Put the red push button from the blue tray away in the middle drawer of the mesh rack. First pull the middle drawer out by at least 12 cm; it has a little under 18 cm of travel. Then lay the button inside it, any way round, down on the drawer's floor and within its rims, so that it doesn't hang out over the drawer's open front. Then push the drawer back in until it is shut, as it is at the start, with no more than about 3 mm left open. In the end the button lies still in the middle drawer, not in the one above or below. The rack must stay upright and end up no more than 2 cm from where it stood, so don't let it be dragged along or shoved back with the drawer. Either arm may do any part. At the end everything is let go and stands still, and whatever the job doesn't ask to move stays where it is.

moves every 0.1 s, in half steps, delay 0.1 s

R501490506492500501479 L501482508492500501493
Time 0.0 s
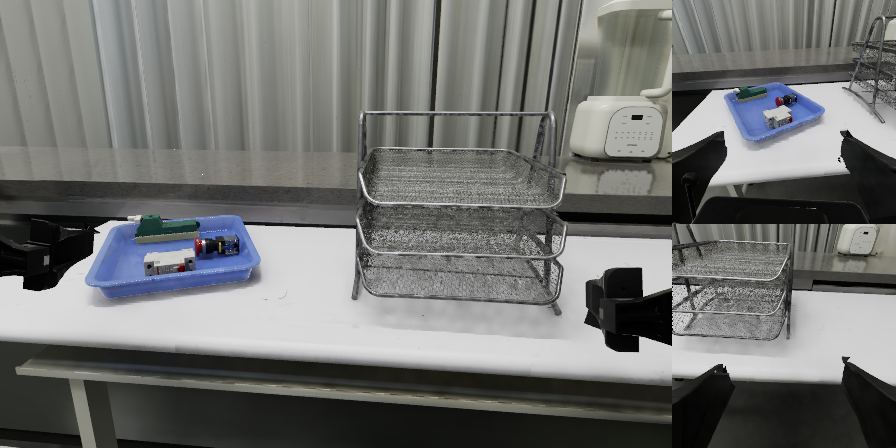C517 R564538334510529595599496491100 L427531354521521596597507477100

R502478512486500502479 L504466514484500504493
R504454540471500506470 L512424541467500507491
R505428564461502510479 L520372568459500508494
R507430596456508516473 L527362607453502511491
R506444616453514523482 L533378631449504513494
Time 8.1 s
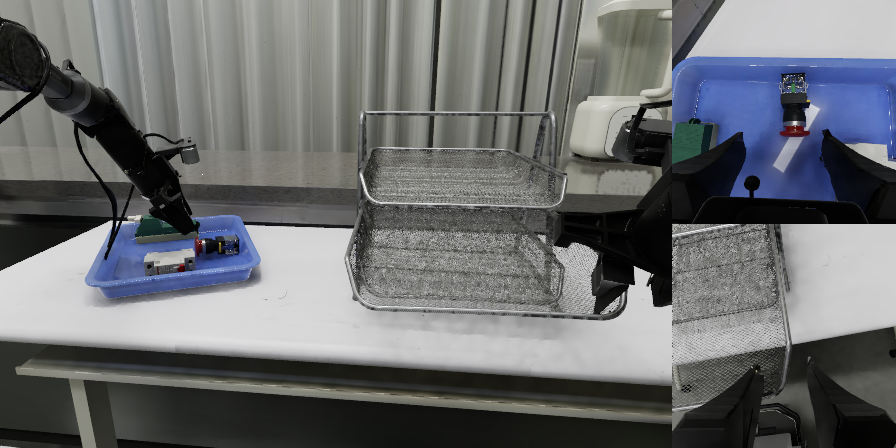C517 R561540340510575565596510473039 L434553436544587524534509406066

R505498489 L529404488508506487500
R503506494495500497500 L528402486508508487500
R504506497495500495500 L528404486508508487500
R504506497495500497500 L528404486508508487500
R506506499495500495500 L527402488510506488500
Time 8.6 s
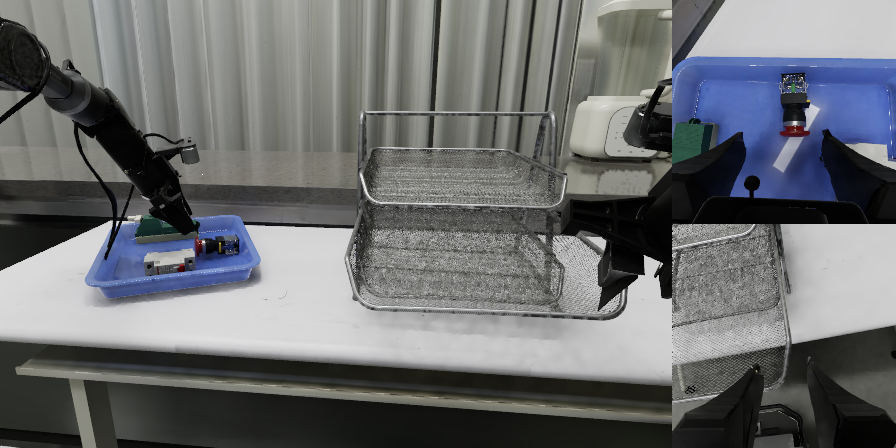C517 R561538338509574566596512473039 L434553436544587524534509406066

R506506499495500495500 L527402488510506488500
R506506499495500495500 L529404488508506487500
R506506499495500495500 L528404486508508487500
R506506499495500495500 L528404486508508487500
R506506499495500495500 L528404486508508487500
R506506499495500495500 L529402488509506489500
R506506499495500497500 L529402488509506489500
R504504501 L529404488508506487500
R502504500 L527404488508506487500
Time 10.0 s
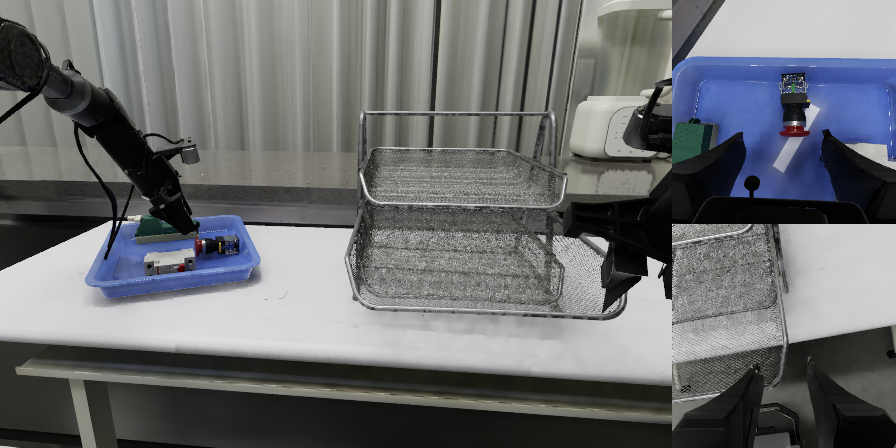C517 R562538338511575565596510473039 L434553436544587524534509406066

R498504500 L526404486508506487500
L528402486508508487500
L529402488508508487500
L528404486508508487500
L527404488509506489500
L527402488510506488500
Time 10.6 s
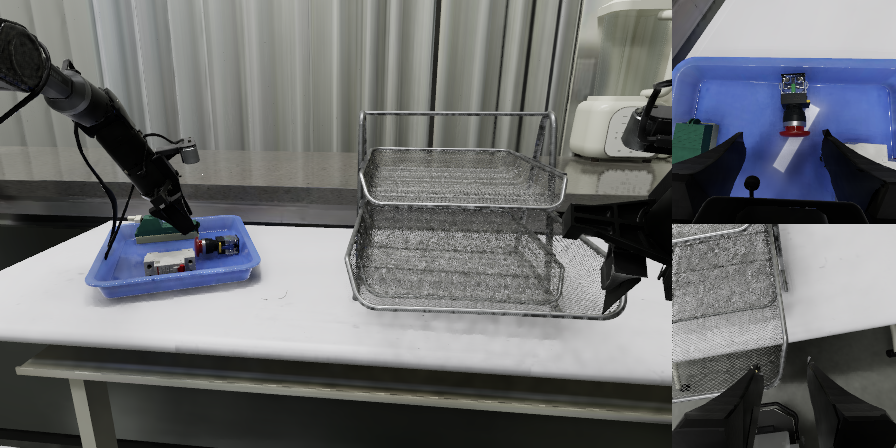C517 R562538338511575565596509473039 L435553436544587524534509406066

L529402488508506487500
L541404488509504489500
L553406490509502491500
L570416498509496493500
L587428504511494494500
L584448506511494492500
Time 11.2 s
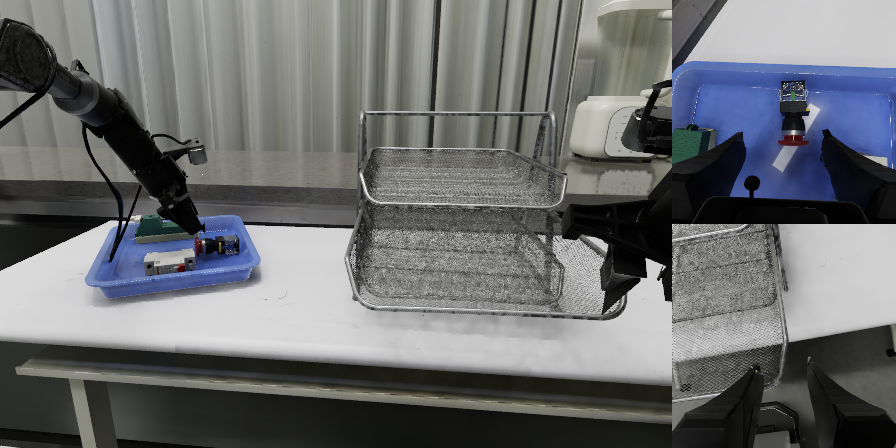C517 R562538338511576565596509473039 L438554437542587526536510407066

L570464508509498491500
L552466509509500491500
L540460509507500489500
L535440507509502489500
L533426505510502488500
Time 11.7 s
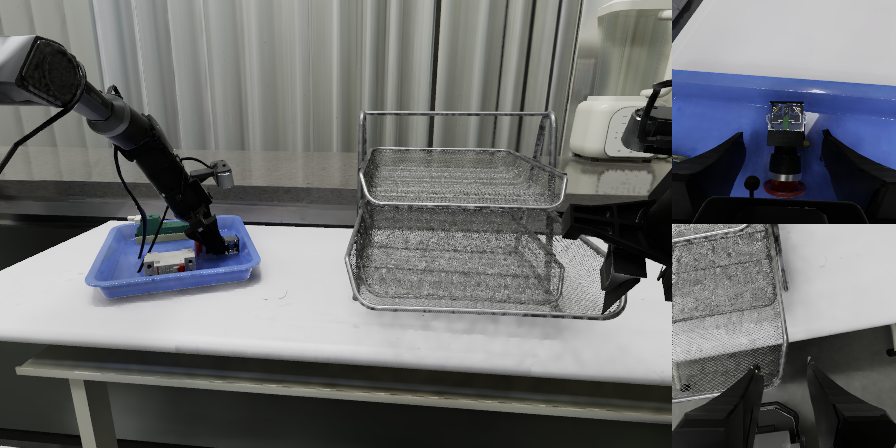C517 R562538338511576565596509473039 L446565439539588526539510408066

L533412503510502486475
L531404504510504486475
L530404500510504486460
L530402500510504486460
L531400502510504486463
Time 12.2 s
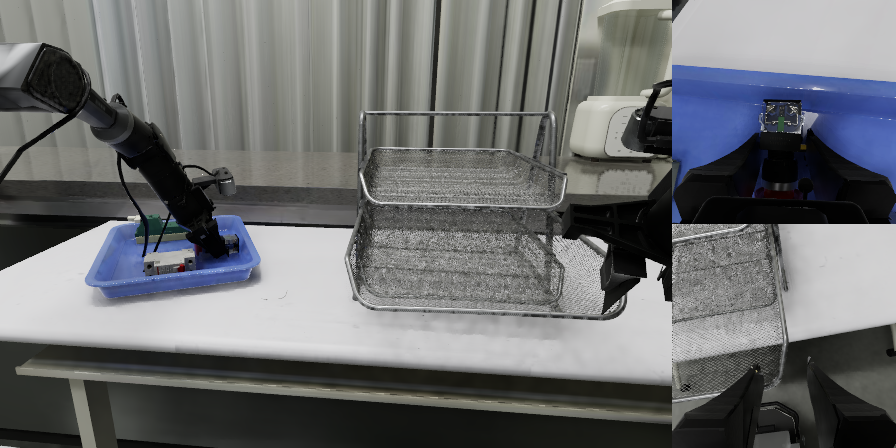C517 R562538338511576565596509473039 L446567440539588527539510409037

L531400502510504488464
L530382500510504488464
L530364498510504488490
L534346481510504488490
L533330463509504491490
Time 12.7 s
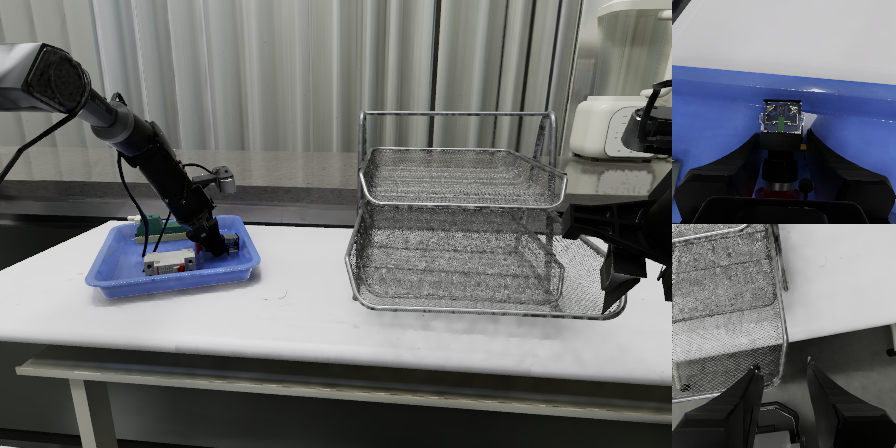C517 R562538338511576565596509473039 L446565439539588526540510409037

L534338455509504493490
L533360451507502493490
L531386461505504493490
L529400474507504491490
L526404484507504491490
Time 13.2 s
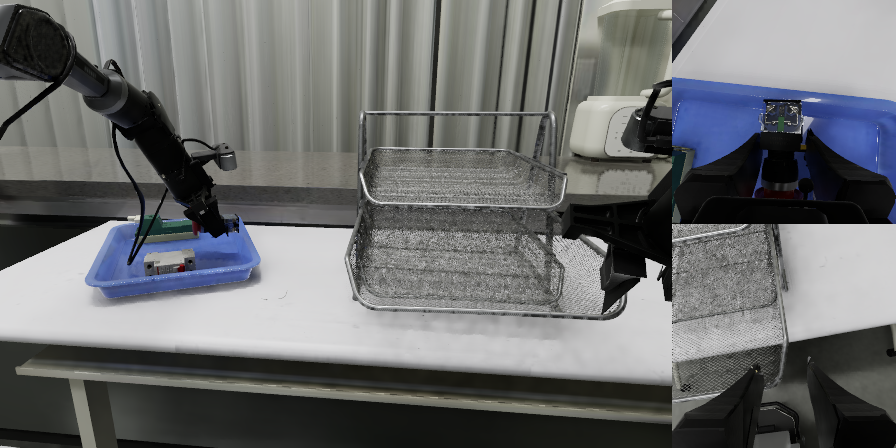C517 R562538338511576565596509473039 L448555434537589526540510409037

L524402486509504489490
L524402486509504489490
L525402488509504489490
L525402488509504491490
L525402488509504489490
L525402488509504489490
L525402488509504489490
L525400488509504489490
L525400488509504489490
L525402488509504489490
L525402488509504489490
L525400488510504488490
L525400488511504490490
L525400488509504491490
L525400490510504488490
L525400490510504488490
L525400490510504488490
L525400490510504488490
L525400490510504488490
L525400490510504488490
L523410491509504491490
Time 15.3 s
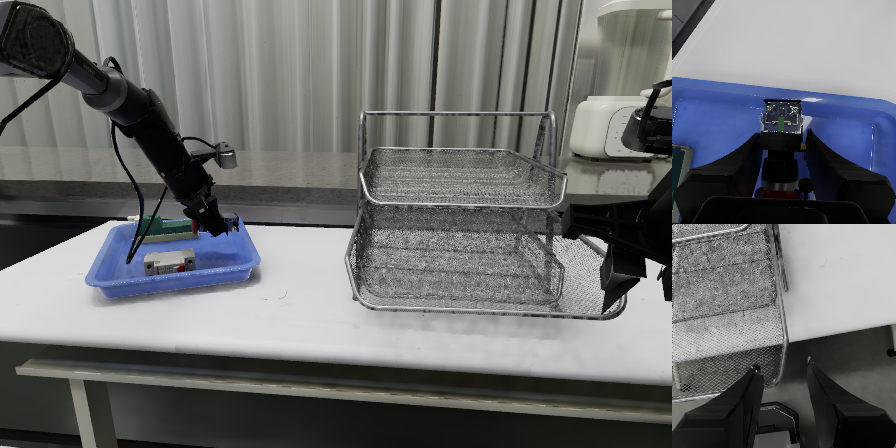C517 R562538338511576565596509473039 L448554434538589526540510409037

L520430495507504493490
L512454498505502495490
L508470499
L508472499
L506474499
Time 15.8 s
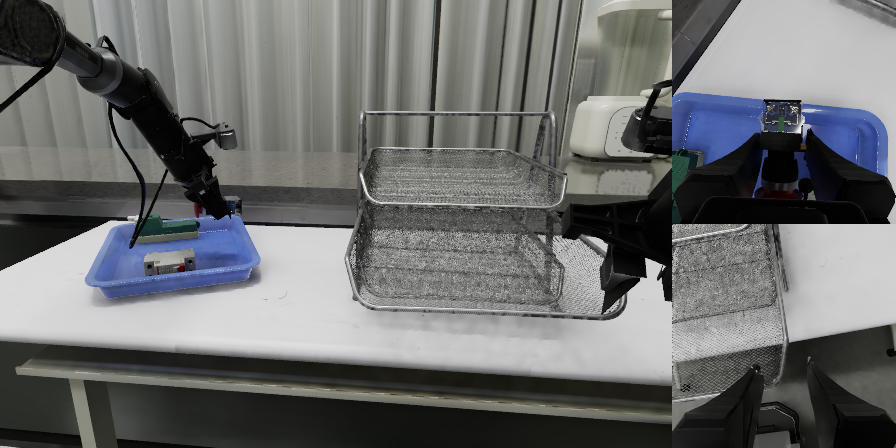C517 R562538338511576565596509473039 L450547433540587527539511408037

L510470484
L514466468
L521460432
L527456405504500499490
L538450380
L546448364504500499490
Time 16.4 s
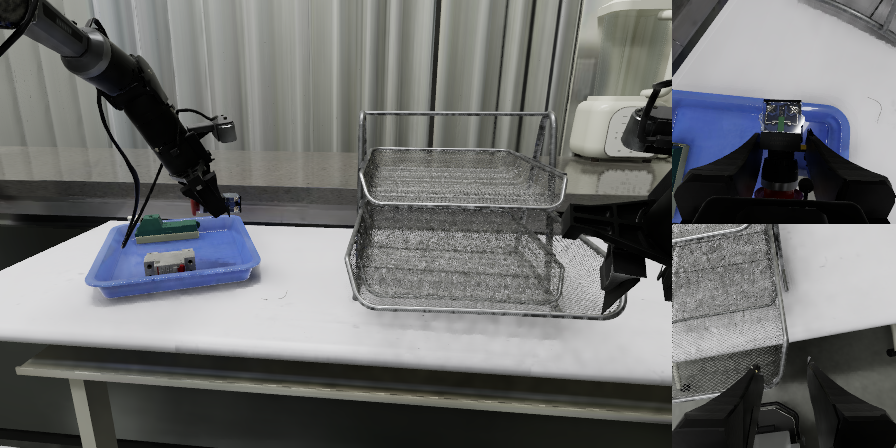C517 R562538338511576565596509473039 L453542421540588527538510408037

L553448361
L558454365502496500490
L569460371
L576466376503496504490
L589472388505496505490
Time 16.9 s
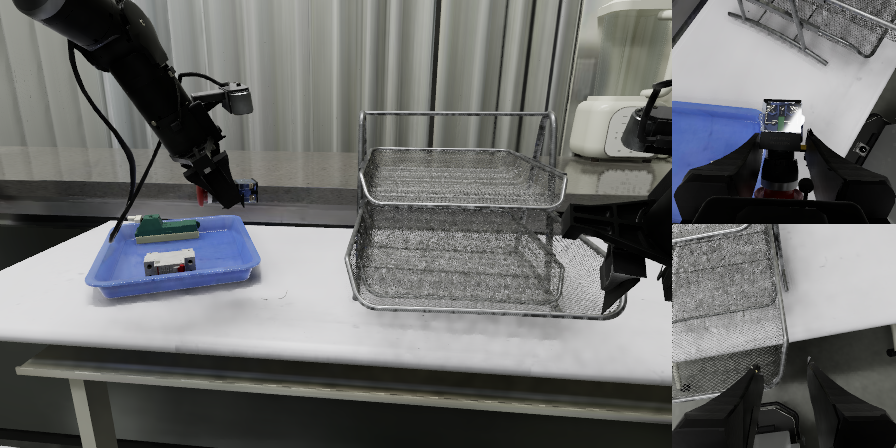C517 R562538338511576565596510473039 L466531391541587528538511408037

L601478399507496505490
L618486417506496503490
L629490429508496501490
L642490450510496499490
L655488468512498498490
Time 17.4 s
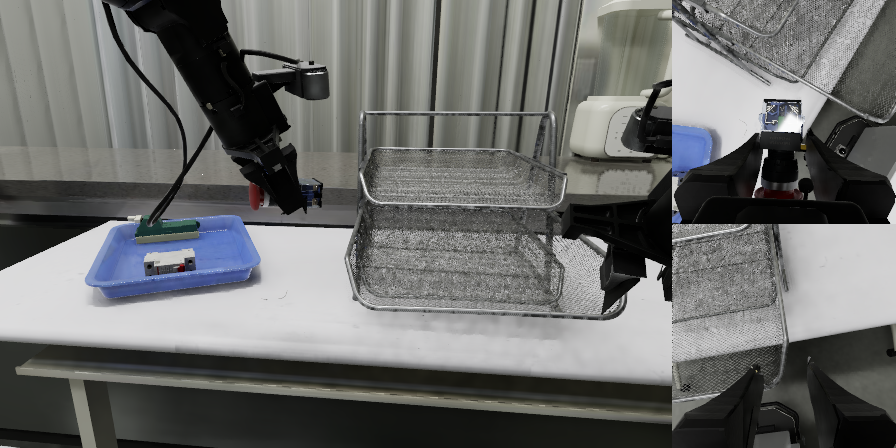C517 R562538338511576565596510473039 L491527367538588528538513408037

L649500485512498498490
L636510493512498498490
L601532502512500500490
L578548507510500501490
L550554513512502498490
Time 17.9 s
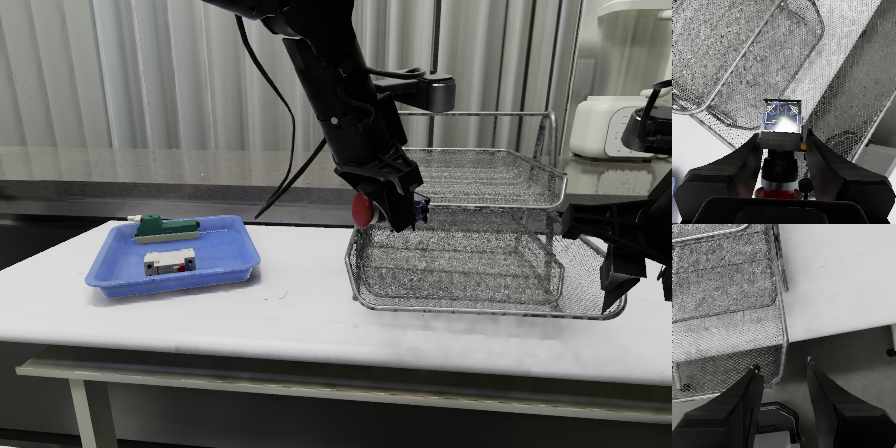C517 R562538338511576565596510473039 L515531362537588530539514409037

L539550517512504496490
L527534516513504494490
L516528514512504496490
L512516512512504496490
L510506513512506498490
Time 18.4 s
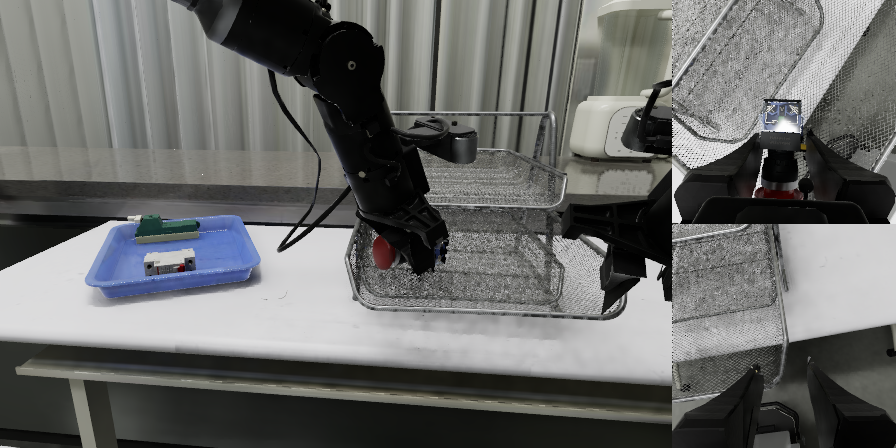C517 R562538338511576565596510473039 L519542362537588530540514410037

L510500513512506498490
L508496513512506498490
L508494513510506499522
L508494513510504499522
L508494513510506499518
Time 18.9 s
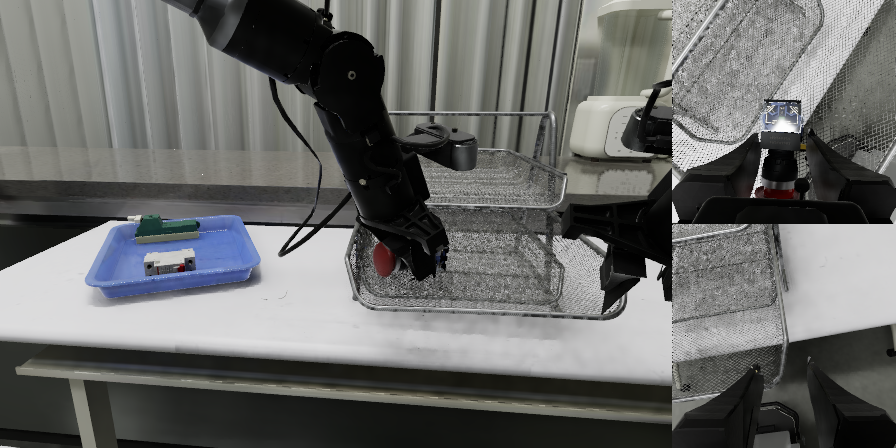C517 R561538338511576565596510473039 L520542362537588531540515409047

L508494513510506499500
L508482513512504498500
L508472513512504498500
L502446514510504499500
L498420516512504498500
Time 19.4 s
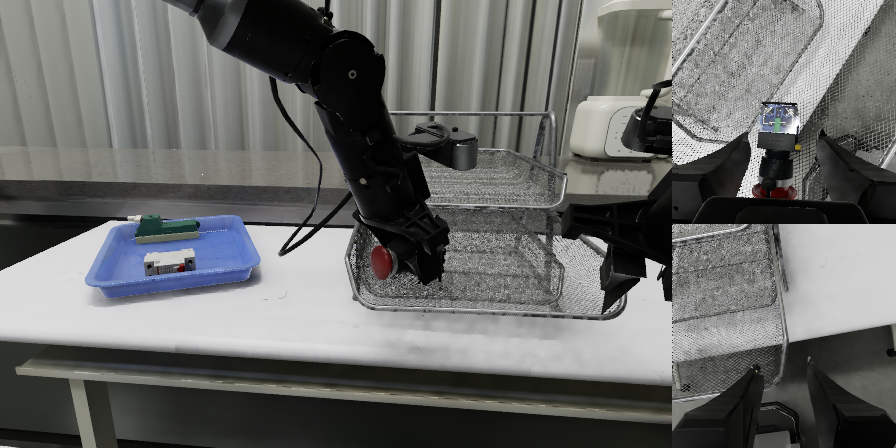C517 R561538338511576565596510473039 L520542362537588531540515410057

L482406513510504499500
L469406510508502499500
L467428507506500499500
L471446510504500499500
L484468512
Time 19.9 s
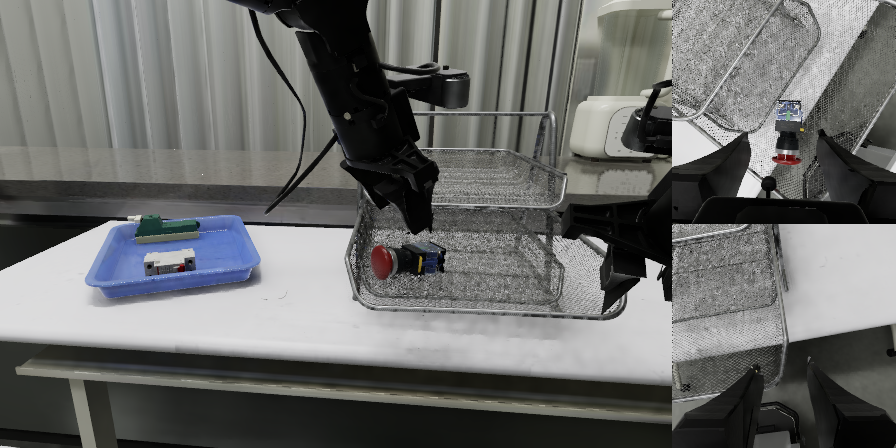C517 R561538338511576565596510473039 L516528360537588530540514409057

L494478515508502499500
L500484516510502499500
L500486516510502499500
L500486516510502499500
L500486516510502501500
L501488518510502501500
L503488518510502499500
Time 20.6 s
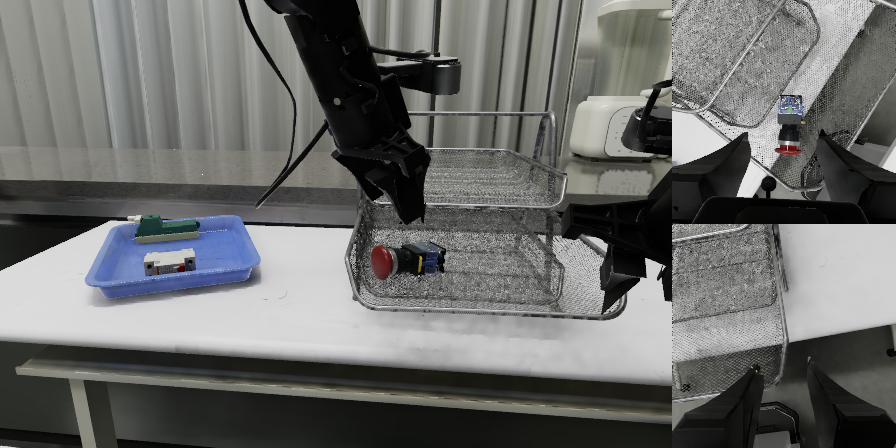C517 R561538338511576565596510473039 L514526360537588529540513409057

L503486518510502499500
L503486518510502499500
L503486518510502499500
L503486518510502499500
L503488518510502499500
L504488516508502499500
L504492512508502499500
L502492512508502499500
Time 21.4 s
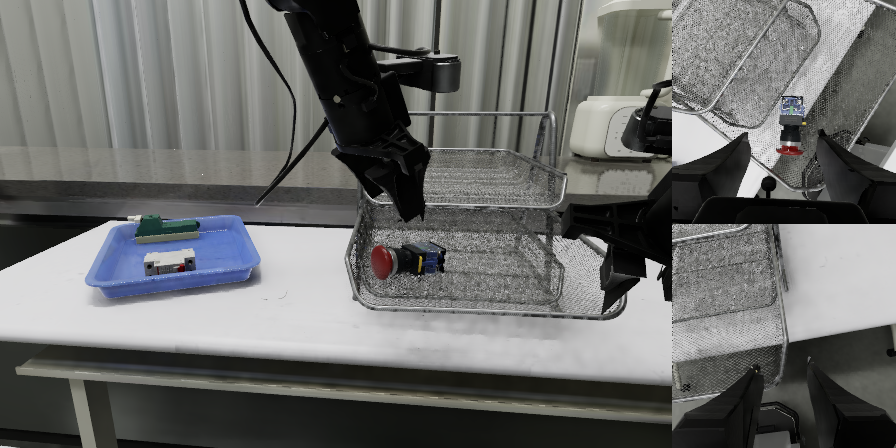C517 R561538338511576565596510473039 L514525361537588529540514409057

L501494510506500499500
L501496510506500499500
L501494510506500499500
L501494510506500499500
L501496510506500499500
L501496510506500499500
L501496510506500499500
L501494510506500499500
L501494510
L501496510
L503496508
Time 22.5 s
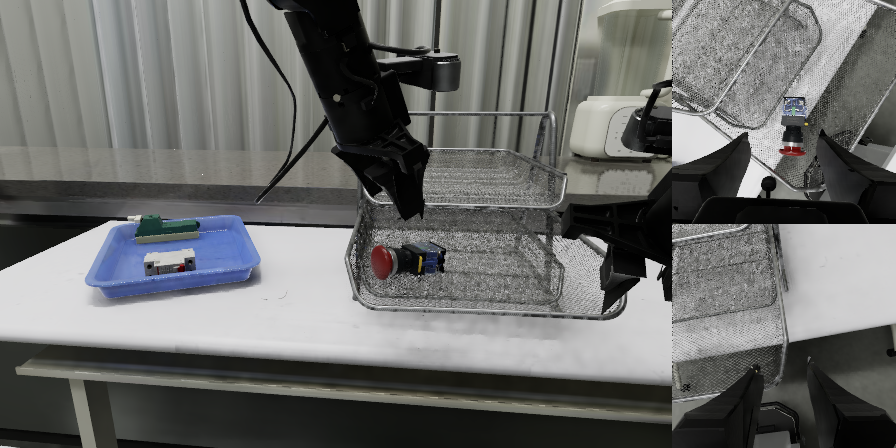C517 R561538338511576565596510473039 L514525361537588530539515409057

L503496508
R501504504500500500495 L493494507
R501506508500500500495 L481492509
R500514516502500502492 L455490512
R503520522502502502495 L433492515
R503520520 L409494517
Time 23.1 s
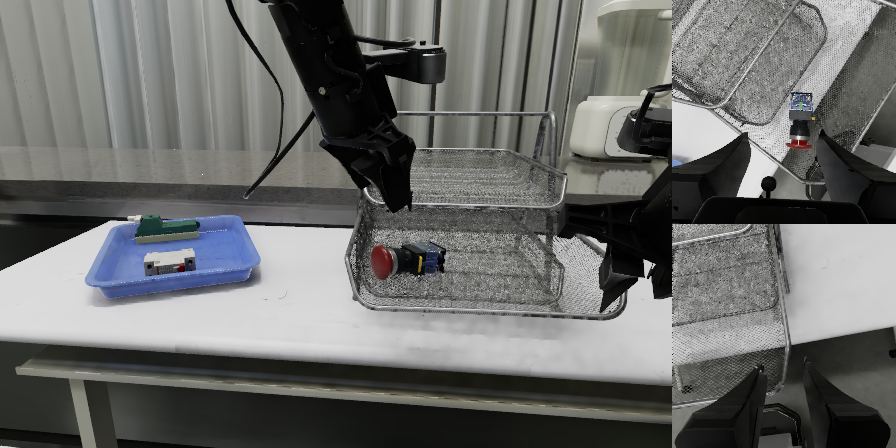C517 R561539340510575565596511473032 L509523362537587532540516410057

R502516516502500502500 L397494516
R503510510502500502481 L390498520
R505506503502500500481 L390504522
R502506500500500500478 L402508520
R500504498500500500486 L414512518
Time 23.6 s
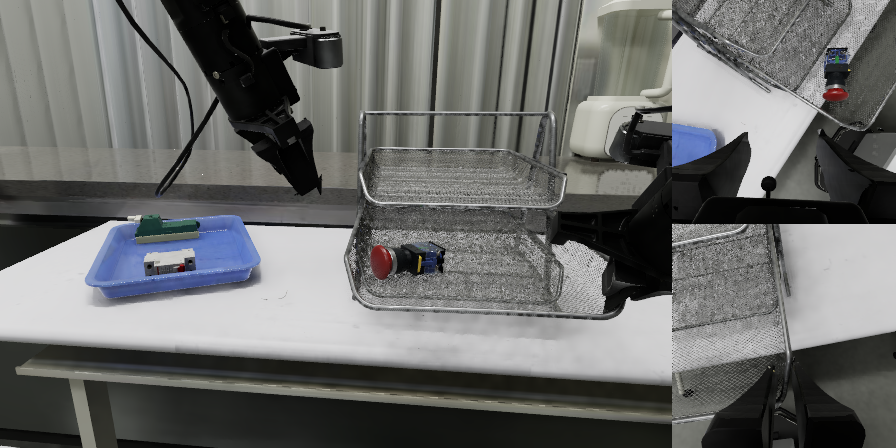C517 R562541342510575566595512473010 L486520367538587533540517410057

R500504498500500500494 L439514513
R500504498500500502494 L459516508
R501502508500500502494 L482518501
R501502520 L494520497494502501500
R504502544 L501522496492502501500
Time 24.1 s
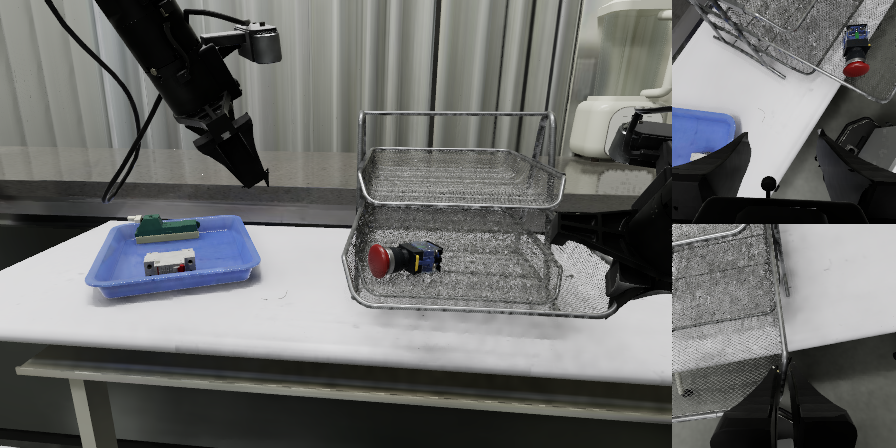C517 R562541343510575566596511473007 L475519370539585535540518410057

R507500564 L503520495492500501500
R507498582503500504494 L504520497492500501500
R509496590 L504520497492498501500
R509494594505502503494 L504520497492498501500
R507492594505502503494 L504520497492500501500
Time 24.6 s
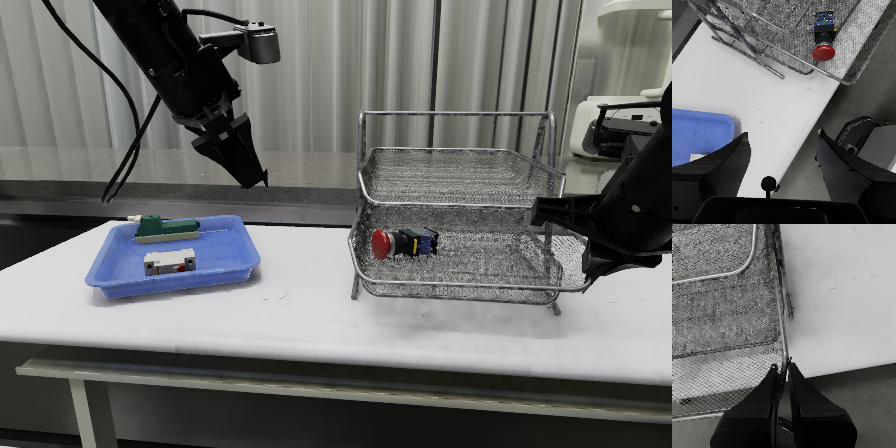C517 R564541360510575566596511473007 L475519369539585534539518410057

R508494586505502505494 L504520497492498501500
R506494574505502503494 L504520497492500501500
R504494556 L504520497492498501500
R502494540505502503494 L504520497492498501500
R499494524 L506520497492498501500
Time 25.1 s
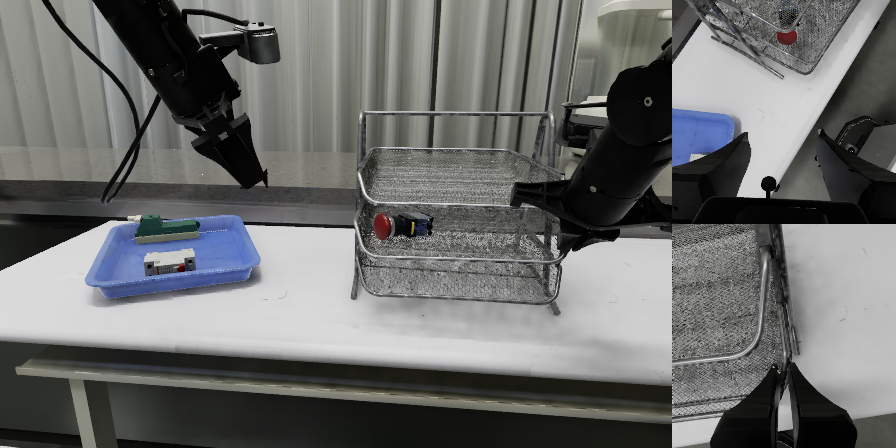C517 R566541375510575566596511473007 L475519369539585534539518410057

R498494512 L504520497492498501500
R497494505503502506494 L504520497492498501500
R496494499 L502520500492498501500
R495494497503500504524 L504520499492498501500
R495494495503502504524 L504520497492498501500
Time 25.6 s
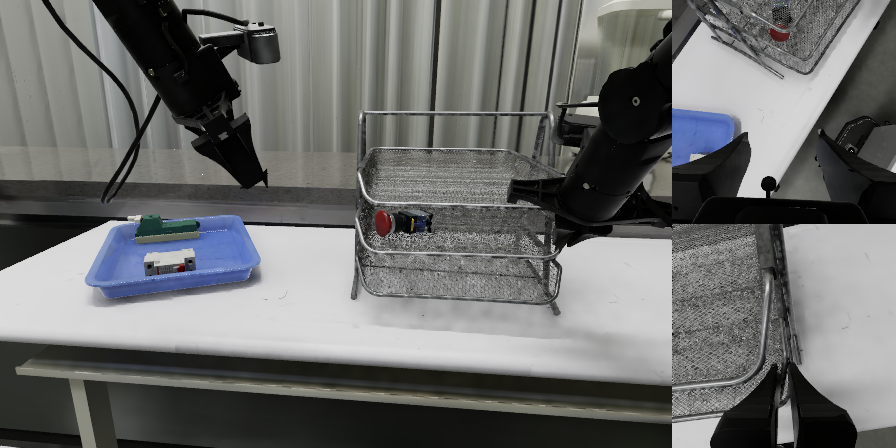C517 R567542378510575566596511473010 L475519369539585534539518410057

R495492495503502504527 L504520497492498501500
R497484496506502503512 L504520497492498501500
R497474490506500501505 L504520499492498501500
R496464482506500501500 L504520499492498501500
R494444469506500501500 L504520497492498501500
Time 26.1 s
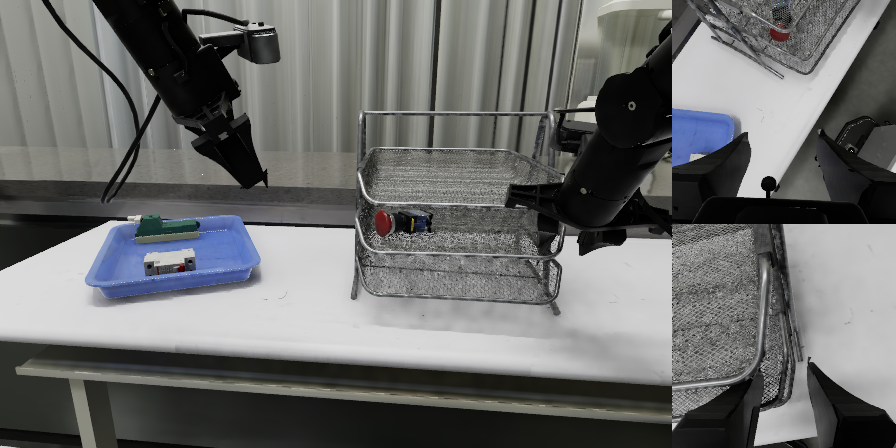C517 R566543377510576564595512472039 L475519369539585534539518410057

R494428454506500501500 L504520497492498501500
R492422447 L504520497492498501500
R492420445504500501500 L502520500492498501500
R494432454 L502520500492498501500
R495444464504498499500 L504520497494498501500
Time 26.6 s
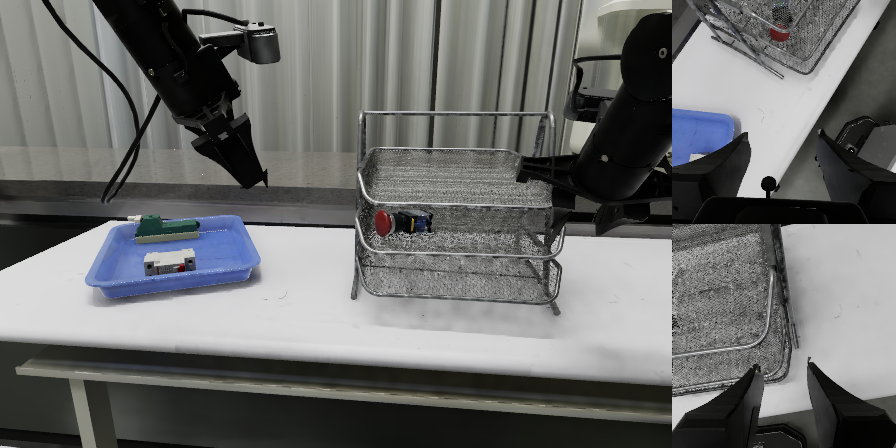C517 R565532368510576564595511472039 L475519369539585534539518410057

R495462478 L504520497494500501500
R496470486 L504518499494498501500
R495474493506500501500 L504516501494498501500
R495476495506500503500 L504516499
R497476496506500503500 L504516501
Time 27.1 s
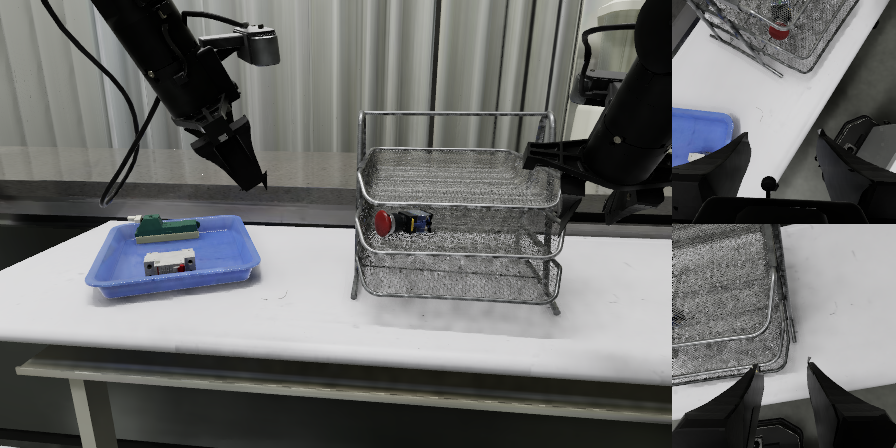C517 R565530366510577563596510473039 L475519369539586534539518410057

R497476496506500503500 L504516501
R497476496506500501500 L504516501
R499478496506500501500 L504516501
R497478496506500501500 L504516501
R497478496506500501500 L502512500
